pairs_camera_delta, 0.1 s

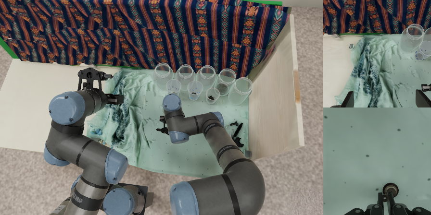R 59 88 1196, 6 35 94, -99 -10 10, 10. L -202 -42 845, 9 -14 99, 99 8 -8, 87. Camera 1186, -6 -35 -93

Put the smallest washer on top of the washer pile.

R: position x=-11 y=+4 z=+7 grip=-10
